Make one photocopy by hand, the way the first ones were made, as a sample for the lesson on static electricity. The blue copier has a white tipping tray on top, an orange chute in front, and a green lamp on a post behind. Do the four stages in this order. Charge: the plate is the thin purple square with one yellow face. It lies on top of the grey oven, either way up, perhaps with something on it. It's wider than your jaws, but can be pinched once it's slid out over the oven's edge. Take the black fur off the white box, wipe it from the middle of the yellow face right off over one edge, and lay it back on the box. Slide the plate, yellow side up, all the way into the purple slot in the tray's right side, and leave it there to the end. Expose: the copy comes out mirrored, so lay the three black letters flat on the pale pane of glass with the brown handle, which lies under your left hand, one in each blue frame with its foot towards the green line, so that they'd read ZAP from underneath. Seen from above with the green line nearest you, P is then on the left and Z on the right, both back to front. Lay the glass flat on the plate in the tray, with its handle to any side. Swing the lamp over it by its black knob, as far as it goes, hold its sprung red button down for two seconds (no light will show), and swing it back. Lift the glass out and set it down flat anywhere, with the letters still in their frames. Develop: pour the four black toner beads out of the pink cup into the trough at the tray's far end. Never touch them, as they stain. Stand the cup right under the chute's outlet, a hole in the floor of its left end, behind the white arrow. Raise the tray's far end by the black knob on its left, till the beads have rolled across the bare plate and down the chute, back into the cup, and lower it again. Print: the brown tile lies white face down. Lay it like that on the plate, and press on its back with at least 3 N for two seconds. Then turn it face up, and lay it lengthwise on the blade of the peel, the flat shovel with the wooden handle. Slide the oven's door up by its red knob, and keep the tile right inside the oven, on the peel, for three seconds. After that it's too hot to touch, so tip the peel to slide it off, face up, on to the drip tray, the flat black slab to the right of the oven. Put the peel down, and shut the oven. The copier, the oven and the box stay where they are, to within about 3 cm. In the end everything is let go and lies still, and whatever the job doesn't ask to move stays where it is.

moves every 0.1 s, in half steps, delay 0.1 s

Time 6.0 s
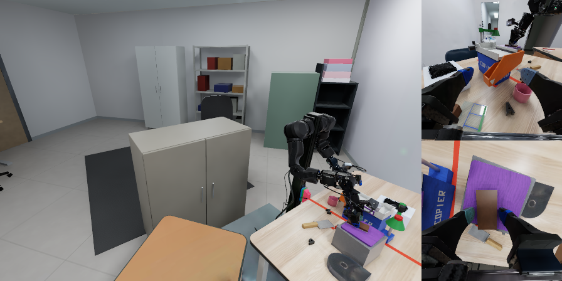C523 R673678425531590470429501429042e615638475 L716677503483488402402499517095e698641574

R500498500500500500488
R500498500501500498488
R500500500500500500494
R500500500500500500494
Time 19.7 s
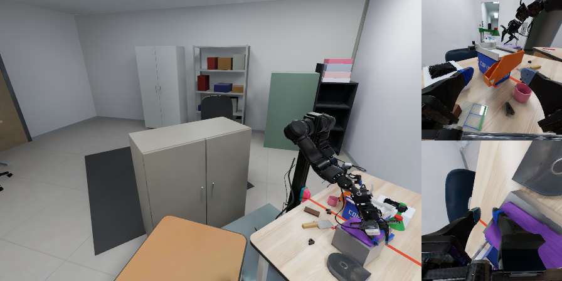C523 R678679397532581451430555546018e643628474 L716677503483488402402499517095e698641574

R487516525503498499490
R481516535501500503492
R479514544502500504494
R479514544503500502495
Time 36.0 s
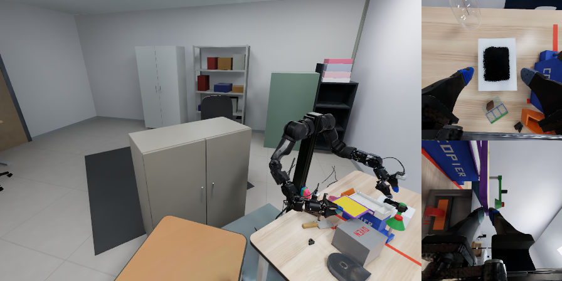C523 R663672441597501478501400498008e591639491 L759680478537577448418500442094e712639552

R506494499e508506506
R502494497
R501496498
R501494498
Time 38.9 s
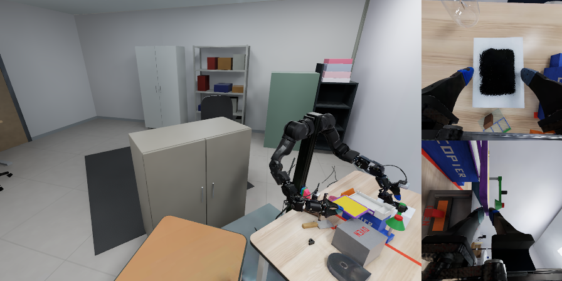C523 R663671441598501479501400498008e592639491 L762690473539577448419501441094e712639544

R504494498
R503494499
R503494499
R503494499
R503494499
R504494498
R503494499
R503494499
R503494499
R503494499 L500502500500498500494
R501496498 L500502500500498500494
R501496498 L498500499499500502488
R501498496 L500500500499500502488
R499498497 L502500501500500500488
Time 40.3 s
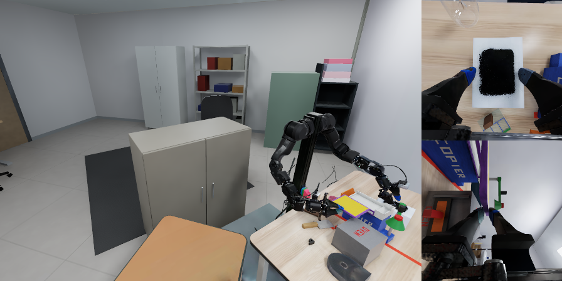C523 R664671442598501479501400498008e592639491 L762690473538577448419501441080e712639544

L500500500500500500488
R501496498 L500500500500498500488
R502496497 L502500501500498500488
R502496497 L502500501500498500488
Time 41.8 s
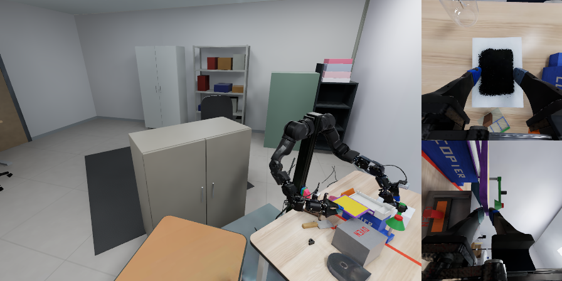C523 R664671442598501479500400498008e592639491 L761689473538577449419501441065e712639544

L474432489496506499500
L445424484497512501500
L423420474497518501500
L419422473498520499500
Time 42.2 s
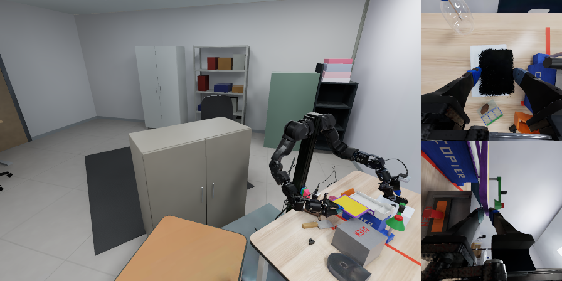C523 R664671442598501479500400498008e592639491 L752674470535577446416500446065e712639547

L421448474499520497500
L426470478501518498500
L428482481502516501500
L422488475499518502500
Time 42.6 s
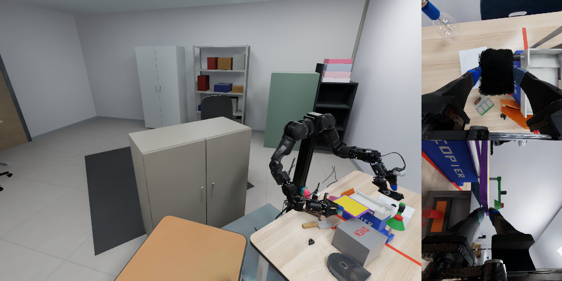C523 R664671441598501479500400498008e592639491 L738666466529577443410501456065e711640546

L424492476500518500500
L422498480502518501500
L450498487500512500500
L451498486500512500500
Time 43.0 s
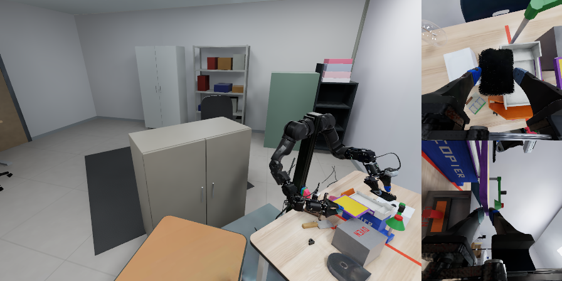C523 R664671441598501479500400498008e592639491 L725664461522576439406500466065e709641544

L438498484502514501500
L419496476501518503500
L451496486500510500500
L454492485498510499500
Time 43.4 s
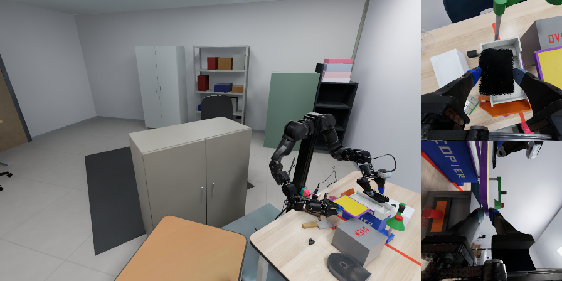C523 R664671441598501479500400498008e592639491 L713664458517577439404500474065e706642541

L440490481498514499500
L422490475499520502500
L453494484500512500500
L457494485500510500500
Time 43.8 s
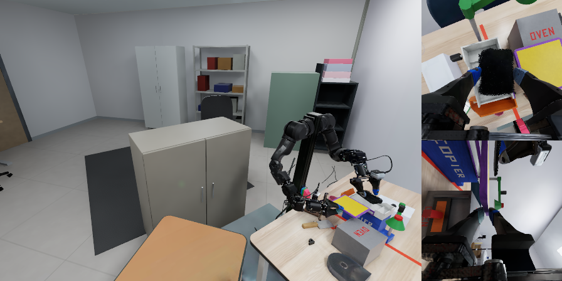C523 R664671441598501479500400498008e592639491 L703663455511577438402500482065e703642537

L442492482500512500500
L422492475500518500500e496492468
L453496484500512500500e508488479
L459496486500510500500
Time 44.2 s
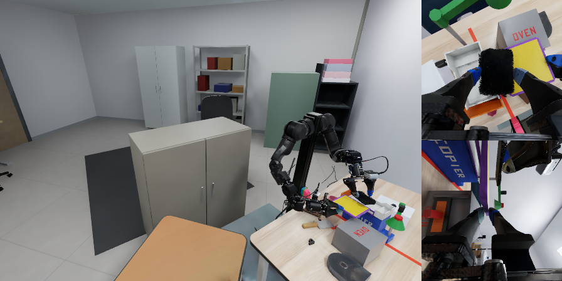C523 R664671441598501479500400498008e592639491 L691662452506578437400500491065e702642533

L451496486500510500500
L443494485500514500500
L456496486501512498500
L471498489501508498500e508486481
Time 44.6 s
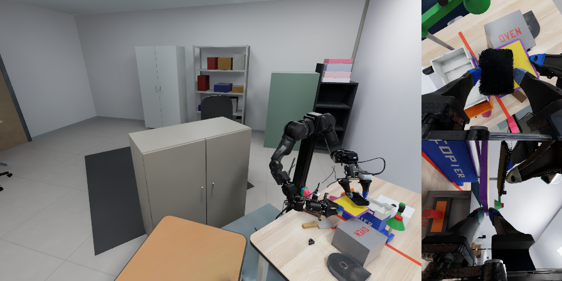C523 R664671441598501479500400498008e592639491 L683661449501577437400499497065e700641529

L476504493e512488486
L483508493498506499500
L486512495
L487510498
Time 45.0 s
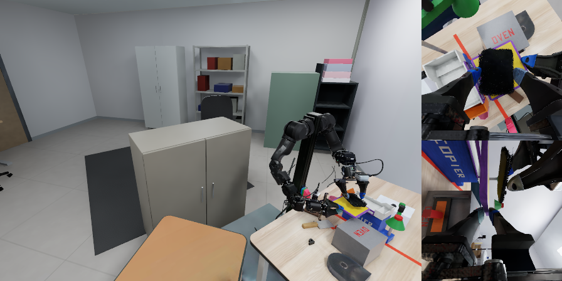C523 R664671441598501479500400498008e592639491 L679662448500577436400500500065e701640527

L485510497501504498500
L482510497e503494492
L483510496500504500500e505494493
L491506496
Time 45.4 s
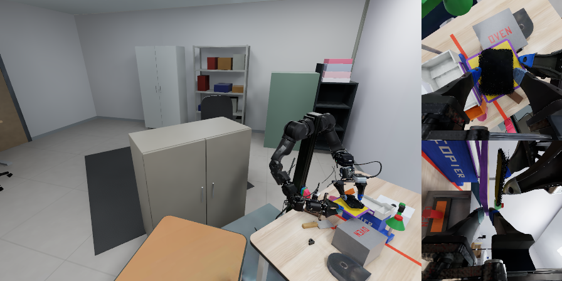C523 R664671441598501479500400498008e592639491 L676664447498577437400500502065e700639526

hold
hold
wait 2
L497502501
L500506500
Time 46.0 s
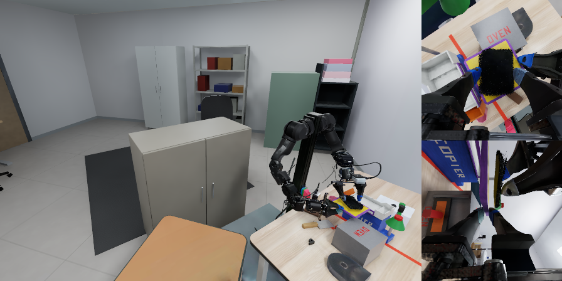C523 R664671441598501479500400498008e592639491 L676665447499577437400500502065e700639526

L500514500
L499520502502502501500
L498526503
L497530505
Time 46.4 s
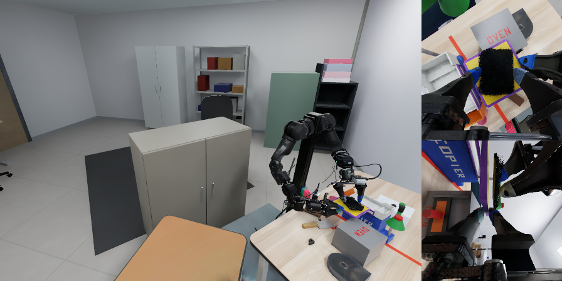C523 R664671441598501479500400498008e592639491 L676667446498577436400500503065e700639526

L498522506
L498512506
L498506503
L498506503
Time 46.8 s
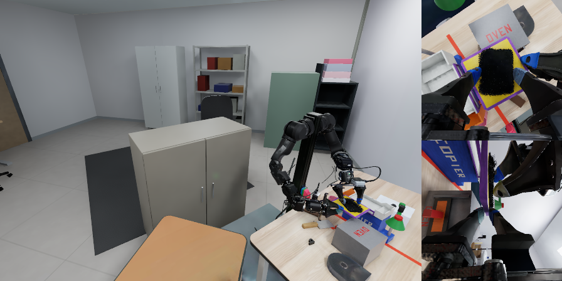C523 R664671441598501478500400498008e592639491 L676669446498577436400500503065e700640528

L514506512
L528506519
L539506525
L541504526
L541504526
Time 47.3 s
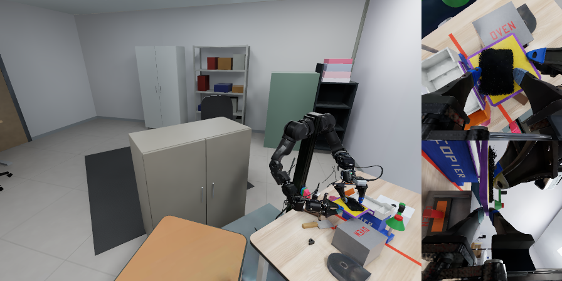C523 R664671441598501479501400498008e592639491 L681668449497577436400500504065e704640531

L539506525e529494528
L541506526
L545504526
L548502526
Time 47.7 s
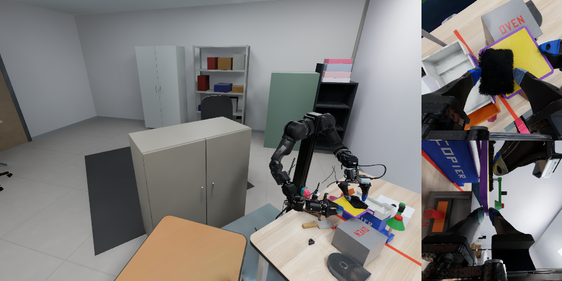C523 R664671442598501479501400498008e592639491 L688669453497577436400500505065e709639536

L549502527
L544502528
L537502523
L531502519
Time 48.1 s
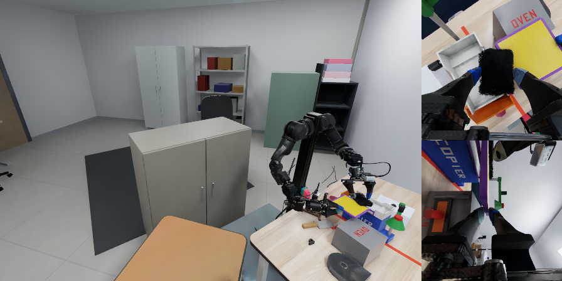C523 R664671442598501479500400498008e592639491 L697668458497577436400500504065e713638541

L518504513
L514504512
L514504512
L518502513
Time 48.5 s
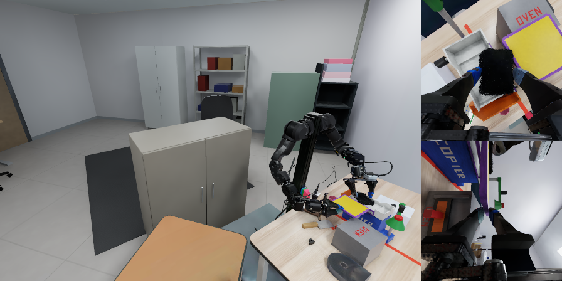C523 R664671442598501479500400498008e592639491 L700668459497577436400500504064e715637544

L518502513
L515502513
L515502513
L510500507
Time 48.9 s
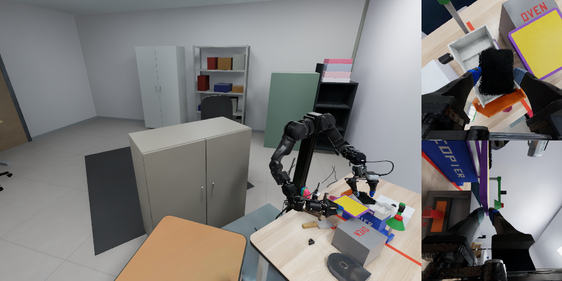C523 R664671441598501479500400498008e592639491 L703669461498578437400500504064e716636546

L507500505
hold
hold
hold
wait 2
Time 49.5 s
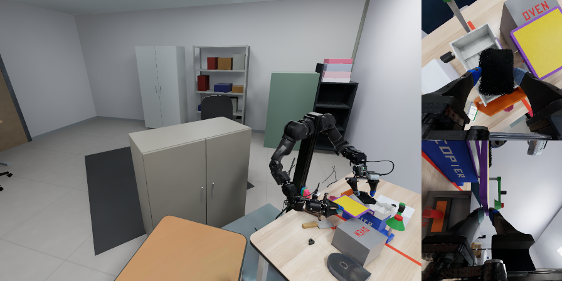C523 R664671441598501479500400498008e592639491 L704669462498578437400500503064e716636547

hold
hold
L503488502
L509478504
L529468511500496500500
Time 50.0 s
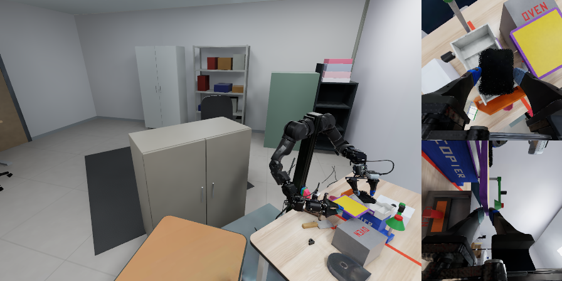C523 R664671442598501479500400498008e592639491 L704668463497578437400499504064e717635548

L545460516498490499500
L561480521498482496500
L566504521498476499500
L563518524500476500500
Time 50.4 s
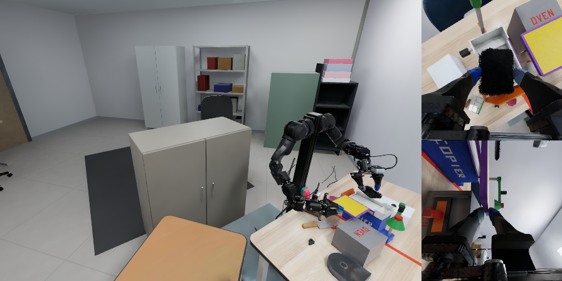C523 R664671442598501479500400498008e592639491 L714663466504577436400500493064e719633552

L564522527501474498500
L568522528501472498500
L564522527502474501500
L565520526502474501500
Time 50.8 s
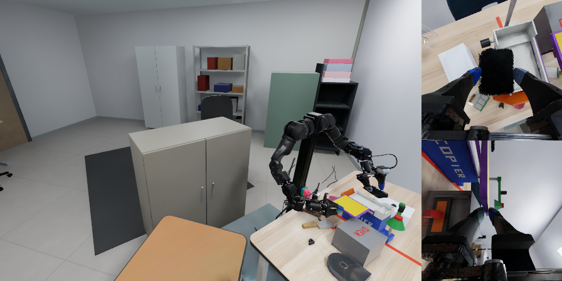C523 R664671442598501479500400498008e592639491 L727667471515577438403500476064e719632557

L567522527501472498500
L564522527501474498500
L564526520500476500500
L570530515500476500500
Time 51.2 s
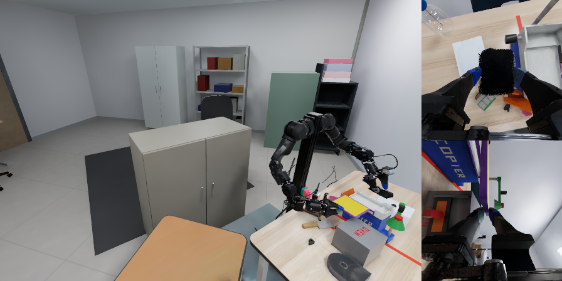C523 R664671442598501479500400498008e592639491 L739671476526576441408500460064e719632560

L567532512502476501500
L559534499502480501500
L552532485499486502500
L546526483498488499500
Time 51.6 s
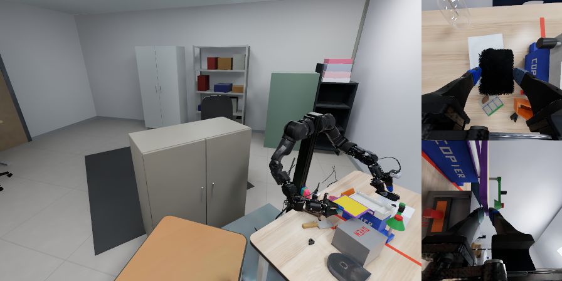C523 R664671442598501479500400498008e592639491 L752678477534577445415500447064e719633557

L538524487501490498500
L518512491
L510514492500498500500
L508518491500498500500
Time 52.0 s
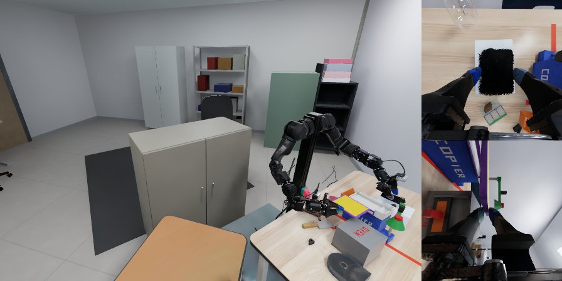C523 R664671442598501479500400498008e592639491 L758681475537576447418500443064e718634553

L508520491
L507516493
L507512493500498500500
L507514493
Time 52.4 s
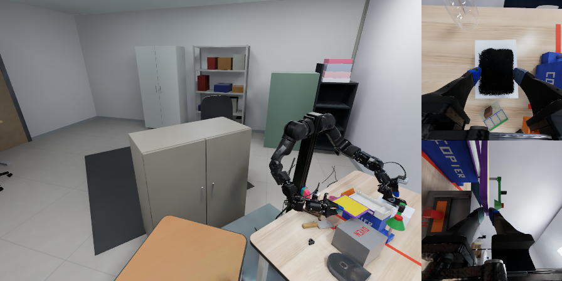C523 R664671442598501479500400498008e592639491 L760685475537577448419500441064e718635550

L504512491
L505512493501498498500
L503508495
L499502494
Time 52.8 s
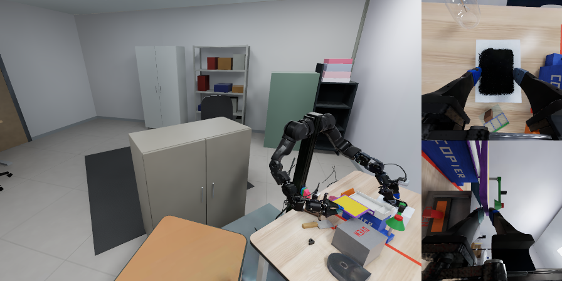C523 R664671442598501479500400498008e592639491 L761687474538577448420500440064e717635549

L499500494
L497498493
L497498493
L497500493
L497500493
L499500494
L499498494
L496498495
